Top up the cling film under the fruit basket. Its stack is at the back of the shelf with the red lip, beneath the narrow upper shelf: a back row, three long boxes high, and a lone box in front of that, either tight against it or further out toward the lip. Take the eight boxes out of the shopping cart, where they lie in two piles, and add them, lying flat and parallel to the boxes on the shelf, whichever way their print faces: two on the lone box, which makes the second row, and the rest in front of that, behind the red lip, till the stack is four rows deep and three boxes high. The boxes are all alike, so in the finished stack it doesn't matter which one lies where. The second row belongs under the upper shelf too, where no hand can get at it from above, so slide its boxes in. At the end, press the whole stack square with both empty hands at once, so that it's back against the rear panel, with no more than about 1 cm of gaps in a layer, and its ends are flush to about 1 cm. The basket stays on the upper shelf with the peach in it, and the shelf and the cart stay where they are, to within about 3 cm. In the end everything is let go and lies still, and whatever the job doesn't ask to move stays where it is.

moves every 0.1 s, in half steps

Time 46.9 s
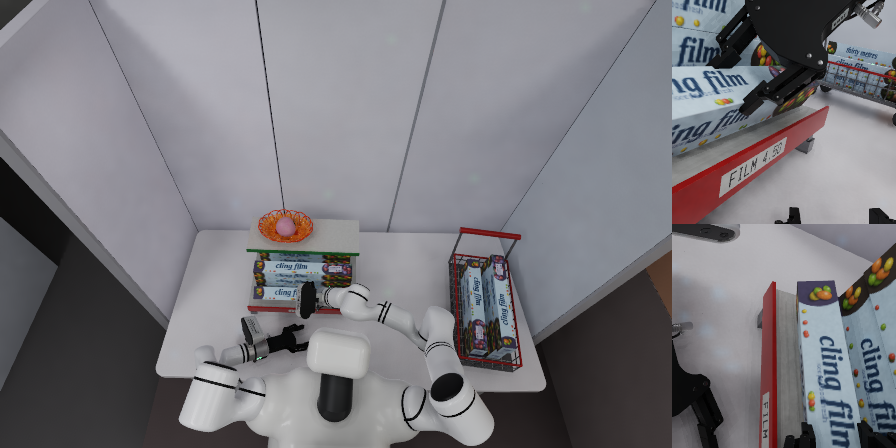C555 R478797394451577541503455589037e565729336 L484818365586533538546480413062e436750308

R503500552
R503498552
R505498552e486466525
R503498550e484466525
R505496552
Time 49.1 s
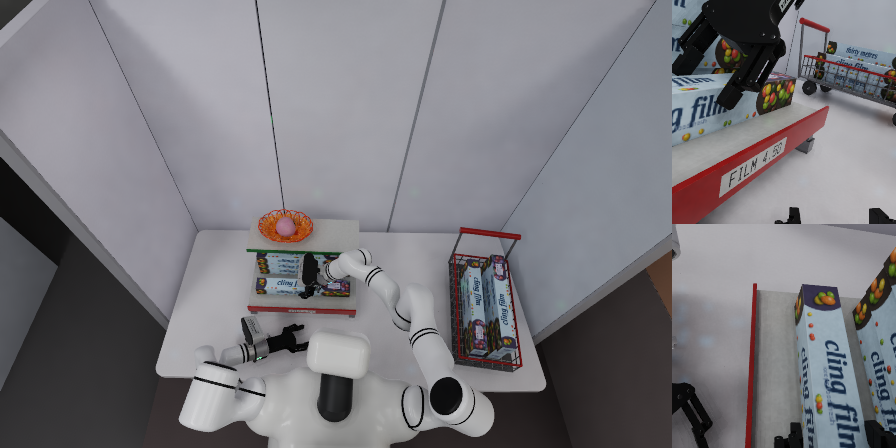C555 R478799401450585518504482598054e551714345 L484818365586533538546480413062e436750308

R502470500
R502438500
R519406507500502500500
R540392505500506500500
R586416503498518500500
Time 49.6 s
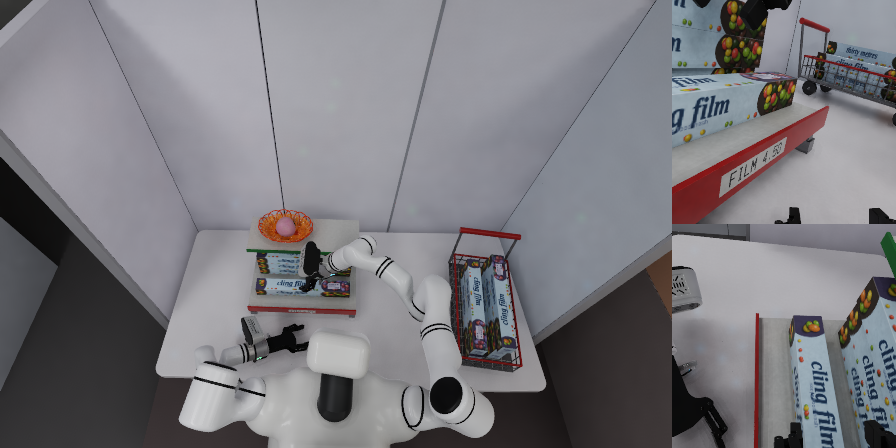C555 R481779398449584517508485598054e562709347 L484818365586533538546480413062e436750308

R627450496496526501500
R654474495496532499500
R649478494494532501500
R649480492494532501500
R648480488494534501500
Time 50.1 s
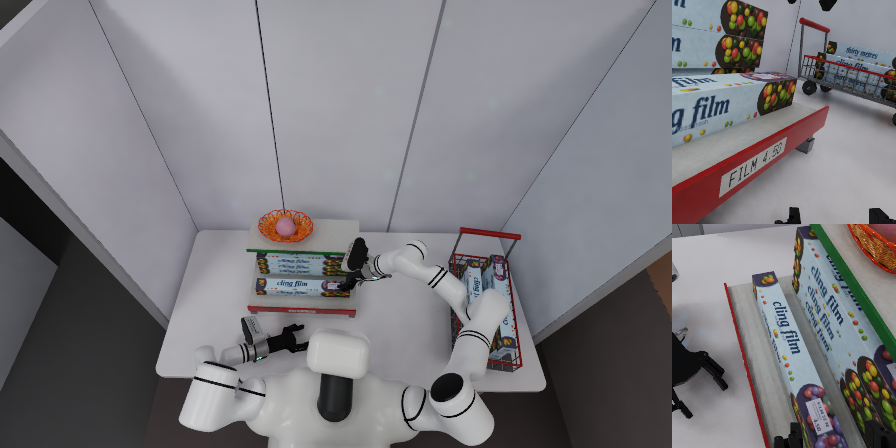C555 R512772395453585525532490594054e590709340 L484818365586533538546480413062e436750308

R646480486494532501505e589504431
R646482486492532501505e579502429
R645488482492536501500
R645486482494538501500
R645488482494538501500
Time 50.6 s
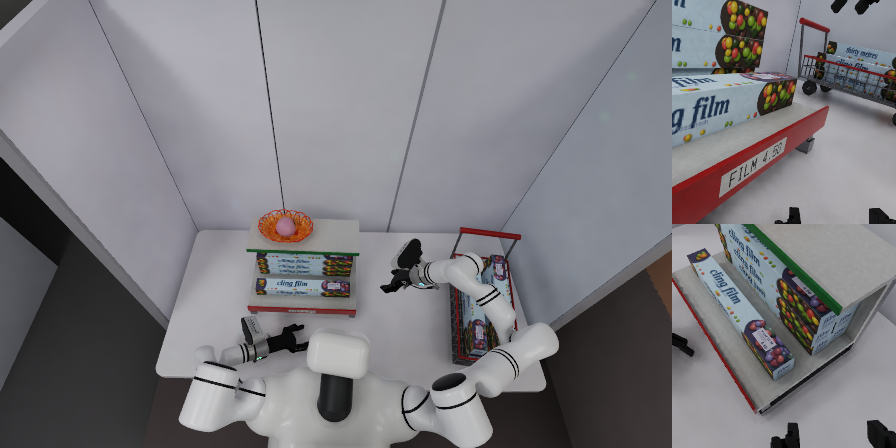C555 R551767391461585534562497578059e612708320 L484818365586533538546480413062e436750308

R646490484494540501500
R646494484496542499500
R646494484498542498500e529496426
R644496485498544500500e520500429
R644504485498548500500
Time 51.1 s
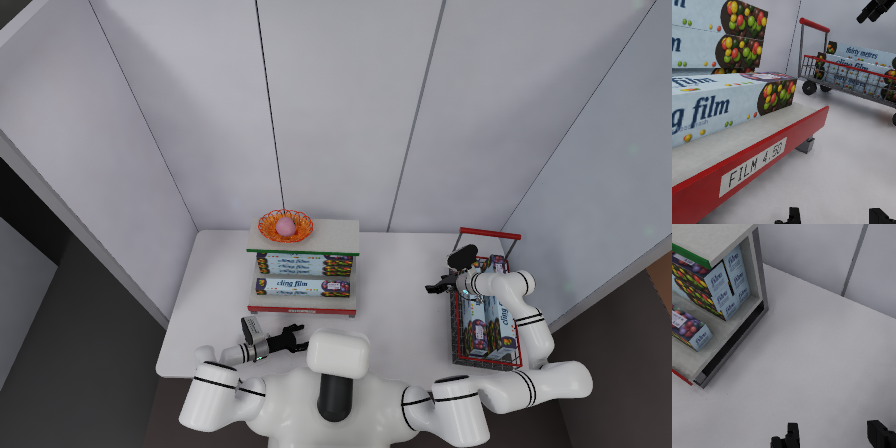C555 R584765388473586543585500553059e620706302 L484818365586533538546480413062e436750308

R644502487500548498500
R644498489500548498500
R644498487500548498500
R644498489500548498500
R640498489500546498500
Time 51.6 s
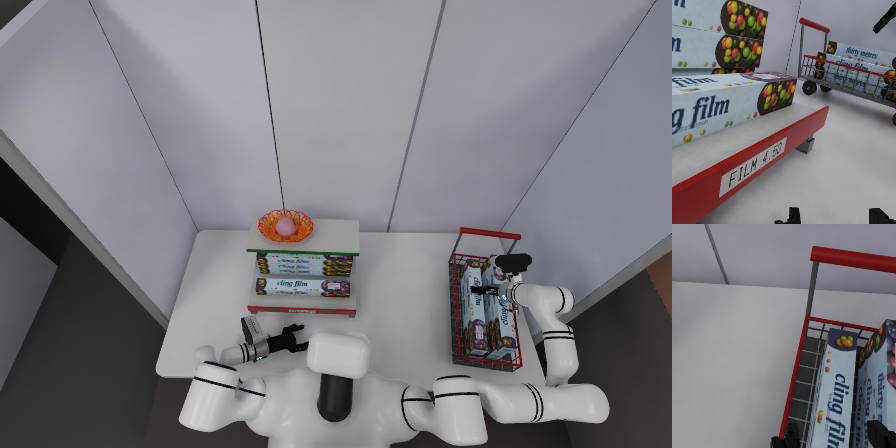C555 R620766385494586550599500511059e622703291 L484818365586533538546480413062e436750308

R636496490502546498500e499502496
R594512493502532500500e496514501
R550532493500516500500
R518522499500506500500
R506506501
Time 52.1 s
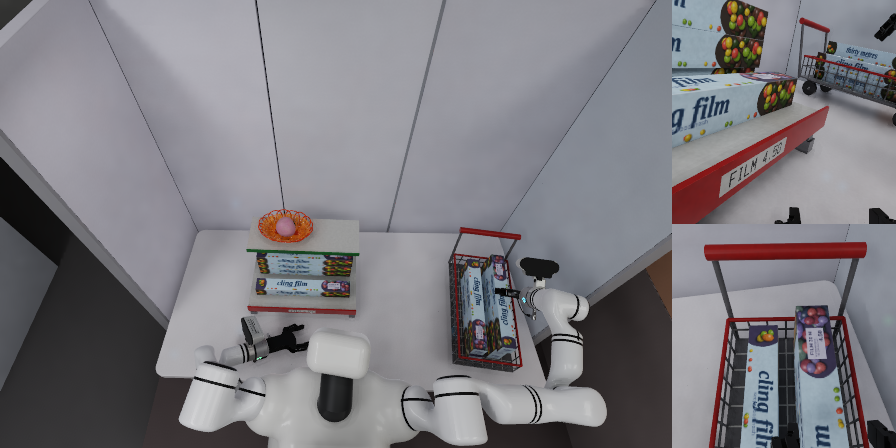C555 R641769383507586550599499487059e622705290 L484818365586533538546480413062e436750308

hold
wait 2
R500516502
R500536502
R500550498
R500550498
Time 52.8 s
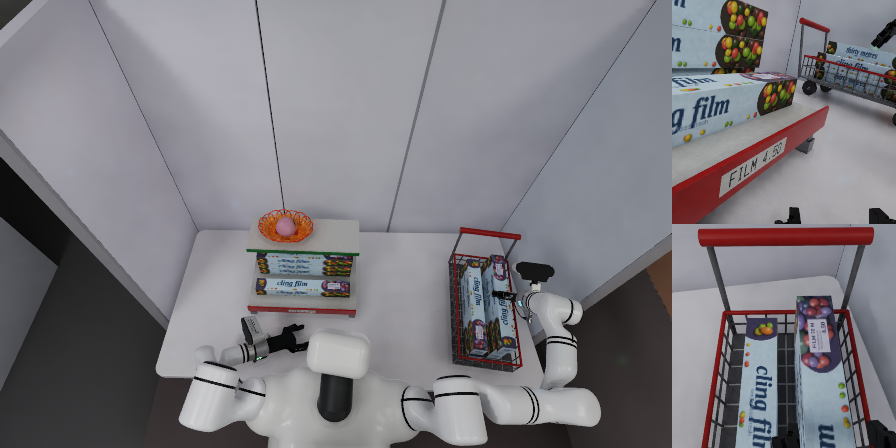C555 R641776383508586550599499487059e621709290 L484818365586533538546480413062e436750308

R498538500
R498526500
R500512502500500502470
R500506500500500502470
R498500502500500500481
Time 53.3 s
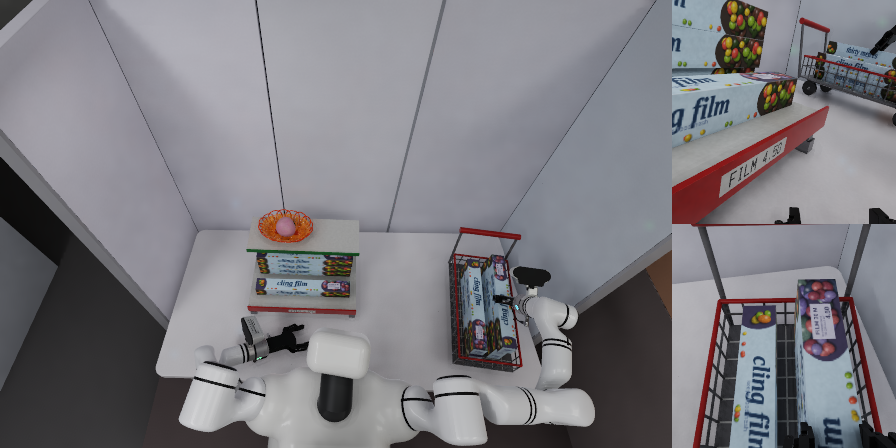C555 R641782383507586550599499487037e620711290 L484818365586533538546480413062e436750308

R498498502500500500492
R498498502500500500493
R498498502500500500493
R498498502500500500493
hold
R498466500
R498432500
R456424506502478500490
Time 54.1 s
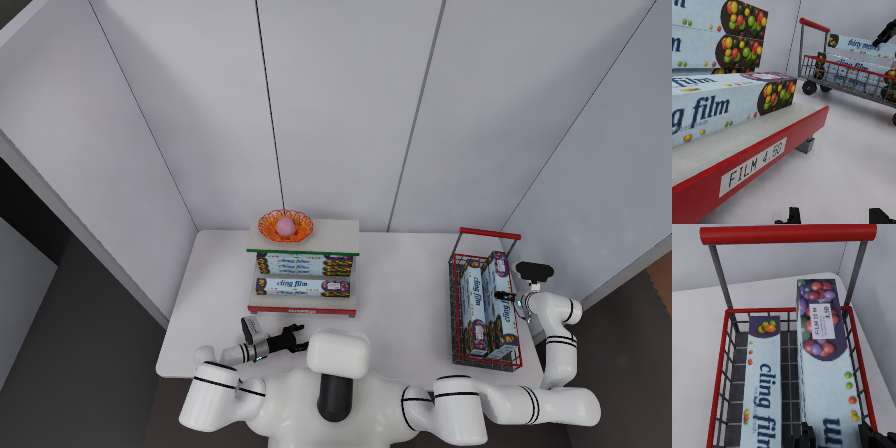C555 R639773383505586550600500490037e621708291 L484818365586533538546480413062e436750308

R407438504502458498490
R372468502500450502490
R366490499500444500490
R356500501500442500490
R350500504500442502490e489524539
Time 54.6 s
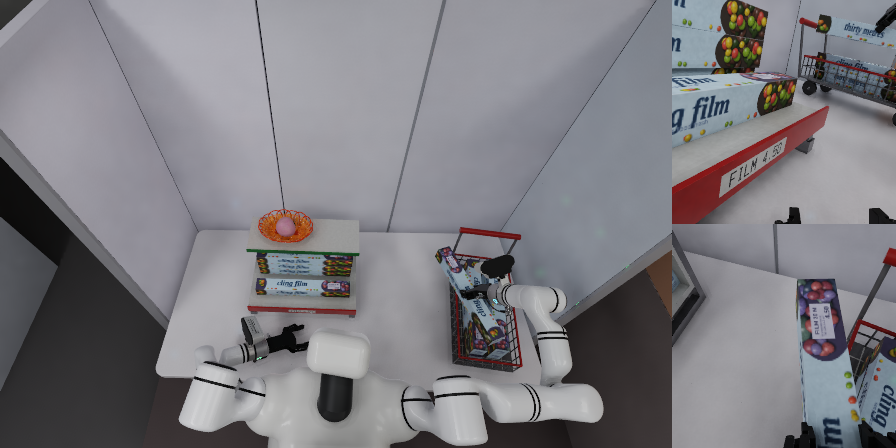C555 R606768383482587547592499539037e621706293 L484818365586533538546480413062e436750308

R352498504500442502490e485526551
R348498505500442502490
R349502507500446502490
R351502506502448502490
R351506506504452501490
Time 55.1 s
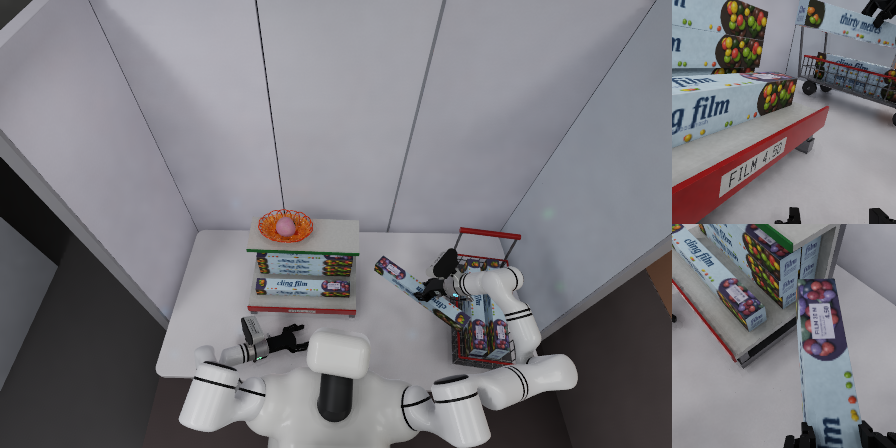C555 R568769384462587532562499578037e615711309 L484818365586533538546480413062e436750308

R349508507506456501490
R349512507508460499490
R349516508508464499490
R351520508510468500490e426536566
R351522508510472500490e417538559
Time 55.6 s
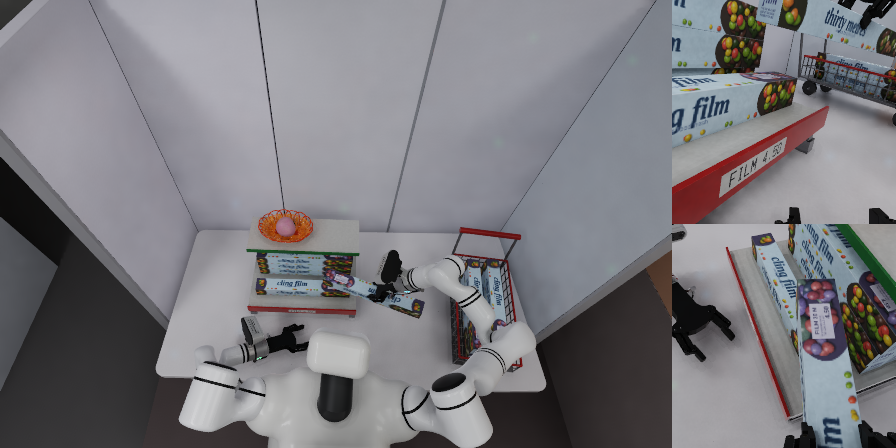C555 R531774385455586524534492594036e601718326 L484818365586533538546480413062e436750308

R348526503510474498490
R346526505510476500490
R348524505510476500490
R348526505510476500490
R348526503510476500490
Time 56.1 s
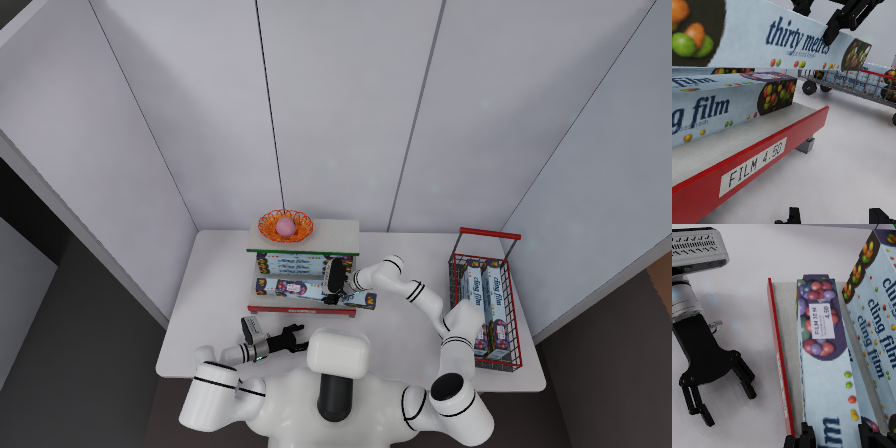C555 R495782387452585521513483598036e578722338 L484818365586533538546480413062e436750308

R352526500510476498490
R400540497508484499490
R446554493504492501490
R484538499
R491510497
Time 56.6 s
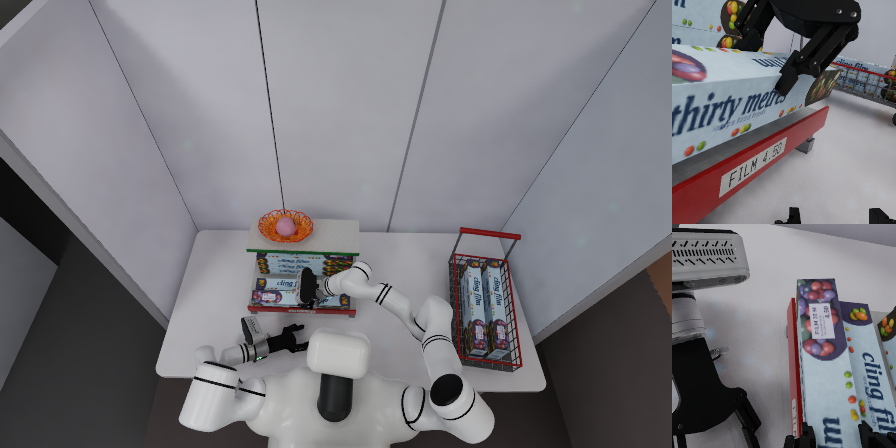C555 R478792387451585520503479598036e563724340 L484818365586533538546480413062e436750308

R496498501
hold
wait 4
R500512514
R501524530
R503528538
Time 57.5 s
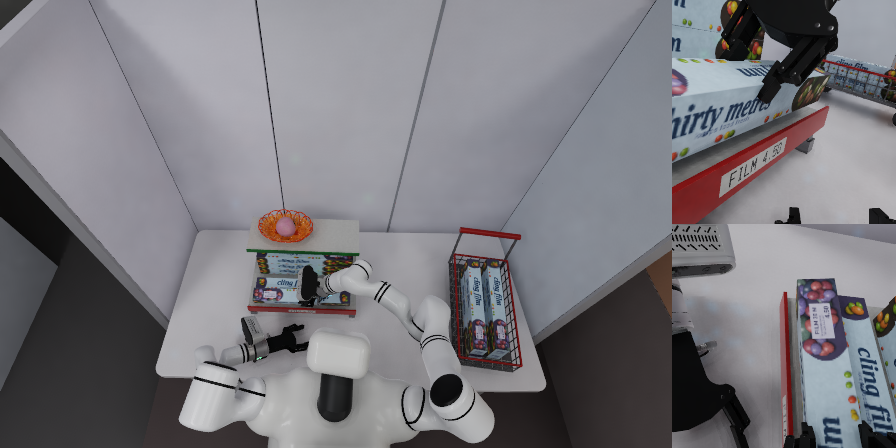C555 R478795391451584520503478598036e560723341 L484818365586533538546480413062e436750308

R498526537
R498520537492500501490
R498512533484500501490e427442525
R493500519488502502514e451456519
R493494507498502500513
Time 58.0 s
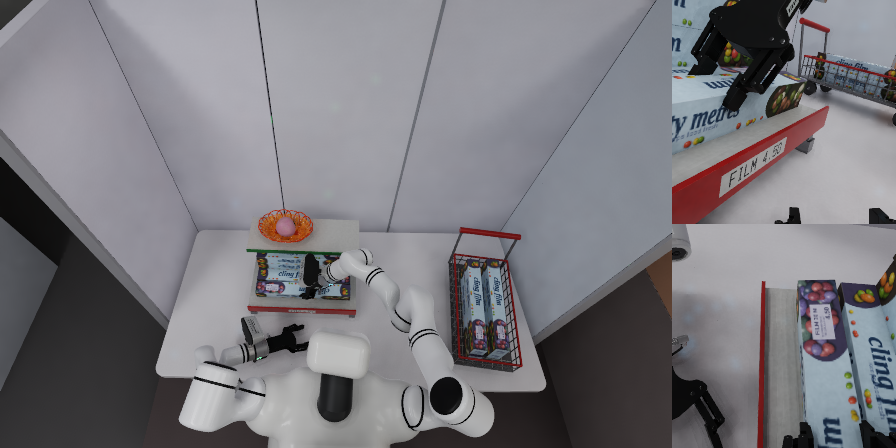C555 R479799398450585514504486599043e549716344 L484818365586533538546480413062e436750308

R496498499500500500510
hold
hold
hold
hold
R502468502
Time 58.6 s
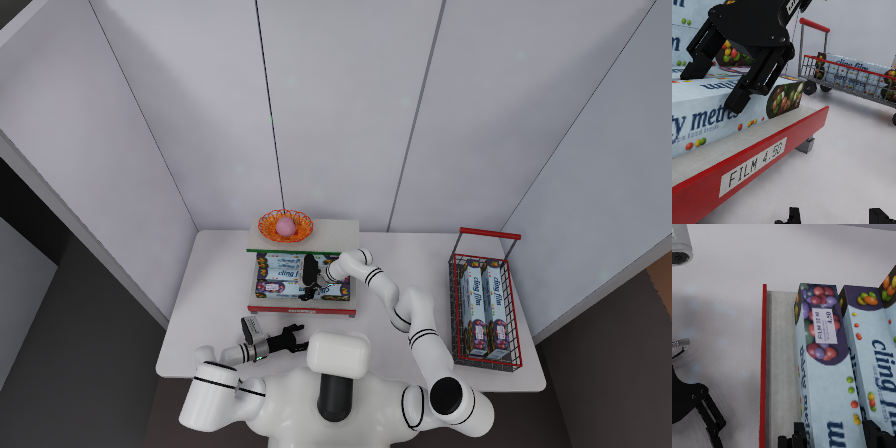C555 R478798398450585514504486599049e552716344 L484818365586533538546480413062e436750308

R504436501
R553432499498512500500
R602444492496524501500
R643468493496530499500
R653480491494534499500
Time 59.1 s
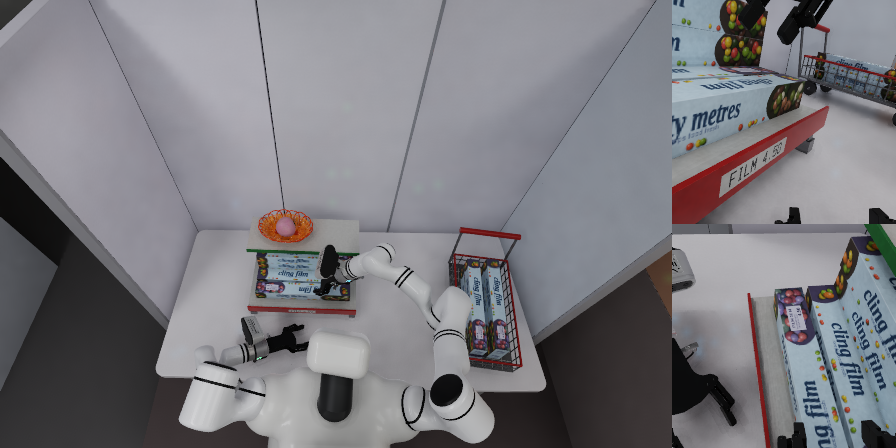C555 R492784396450584519518489598049e572716344 L484818365586533538546480413062e436750308

R656488488492536499507
R652484487494536499507
R652484485494538499507
R651486483492538499500
R651490483492540499500e575506422
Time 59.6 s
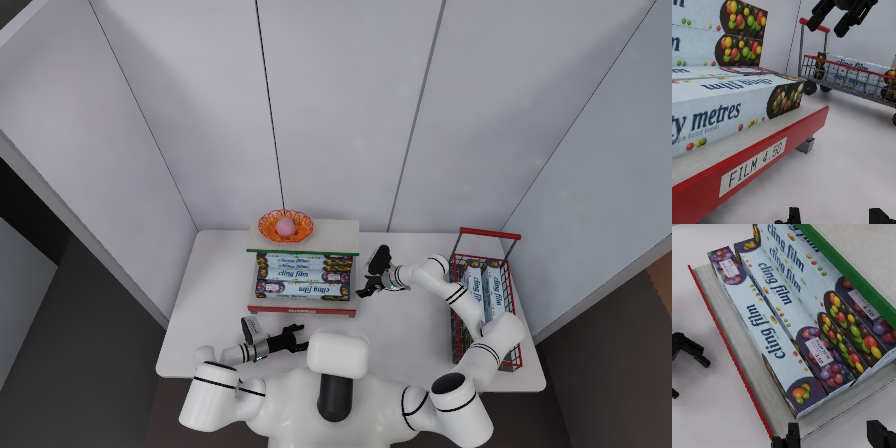C555 R529778393457585529550495587058e599717329 L484818365586533538546480413062e436750308

R649492482494542501500e565508417
R648498478494544501500
R648498478494546499500
R647500482496548499500
R647502482496550499500
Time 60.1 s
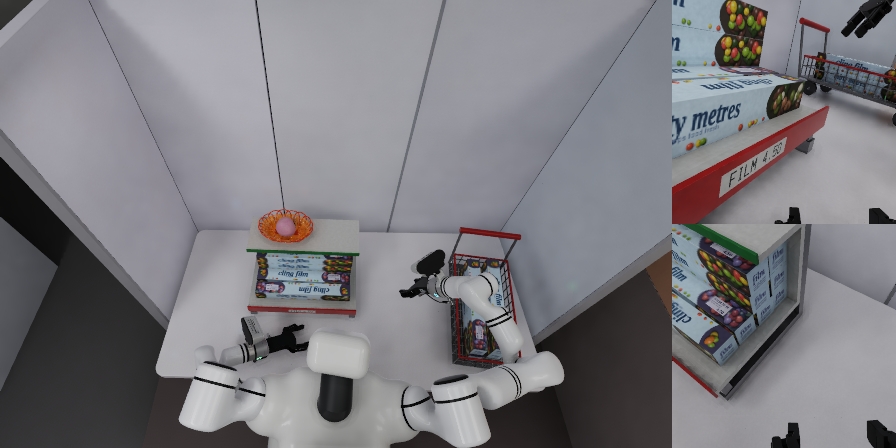C555 R569776389472586543583500555058e613717307 L484818365586533538546480413062e436750308

R647502482498552498500
R645502482500552498500e513506437
R645504482498554498500e505508446
R641510479496554501500
R639508481498552500500
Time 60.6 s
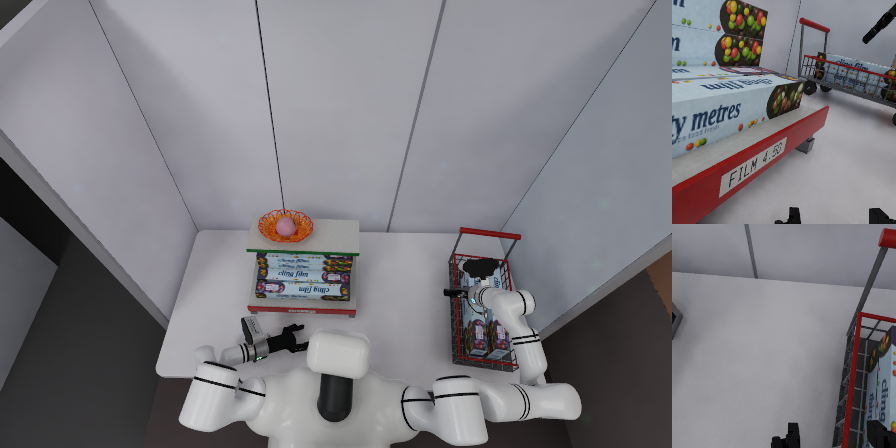C555 R602775387492586550599500515058e617717294 L484818365586533538546480413062e436750308

R639504483498552498500
R597518487498536498500
R555530492500520498500
R519526493500508500500
R503512493
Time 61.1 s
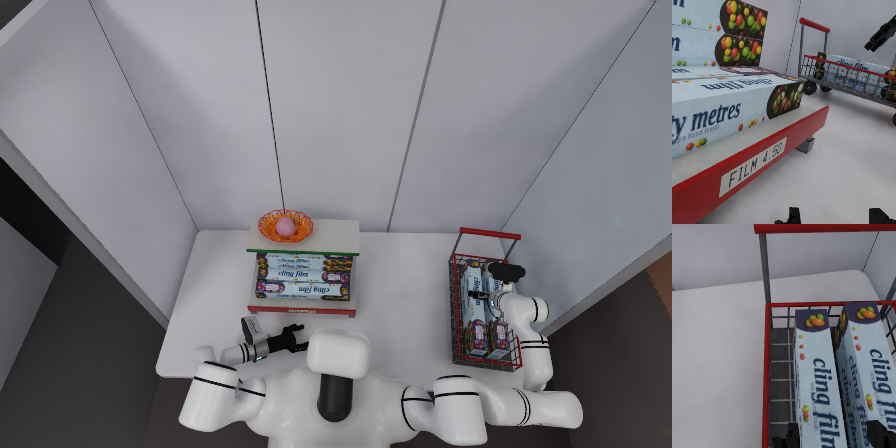C555 R624779385508586551599499486058e617717291 L484818365586533538546480413062e436750308

R497504496
R498502498
R497502496
R497502496
R500504498
R500504498
hold
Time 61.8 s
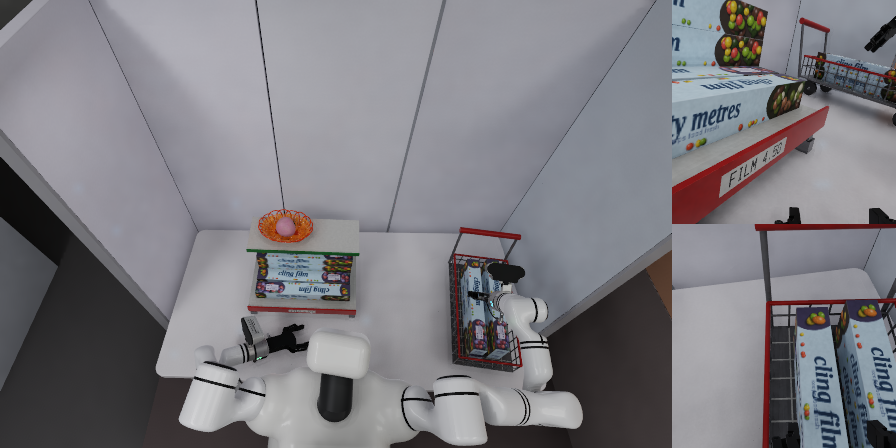C555 R624780385508586550599499486058e616718291 L484818365586533538546480413062e436750308

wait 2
R500518500
R500538500
R500550498
R500550500
R500538500
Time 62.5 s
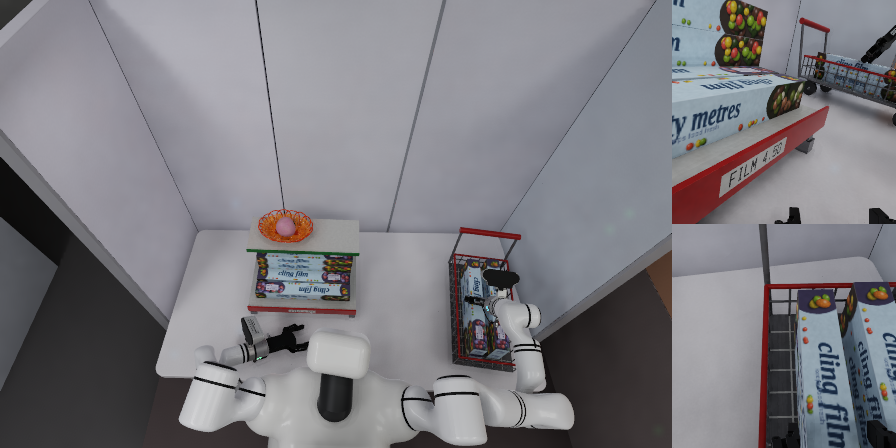C555 R624788385508586550599499487058e614722290 L484818365586533538546480413062e436750308

R498526500
R500512502500502502471
R500506500500502502471
R500500502500500500481
R500498502500500500491
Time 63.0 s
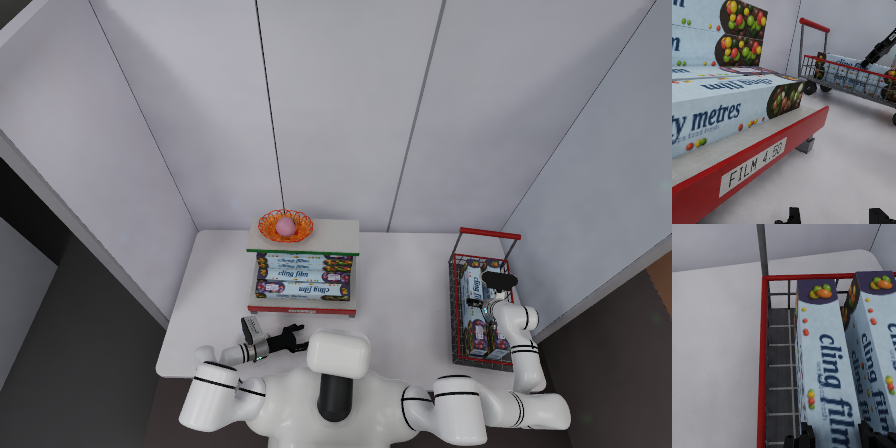C555 R624792384508586550599500486037e613723290 L484818365586533538546480413062e436750308

R500498502500500500493
R500498502500500500493
R500468502500500500493
R498438502
R468416504502480498490
R435416499502464498490
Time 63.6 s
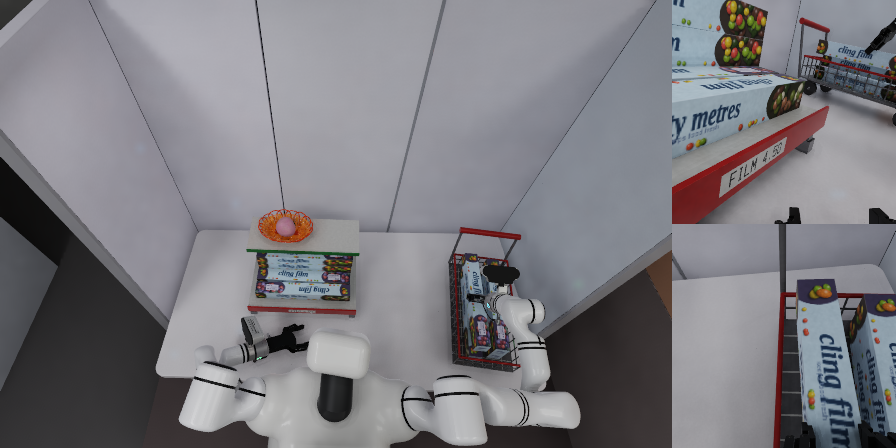C555 R619780384503587550600500495037e616719291 L484818365586533538546480413062e436750308

R406448496502450500490
R391482495500442500490
R379498493498440502490e494510521
R378496497500440502490e491512532
R374498498500440502490
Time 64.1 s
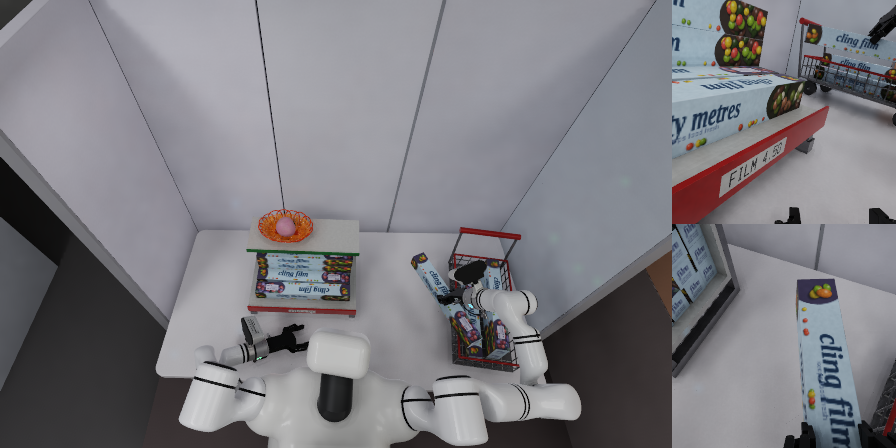C555 R593776383480587546591499542036e617717294 L484818365586533538546480413062e436750308

R373498496500438502490
R368496499502440502490
R362496502502442502490
R359494507502444502490
R360494513502450502490
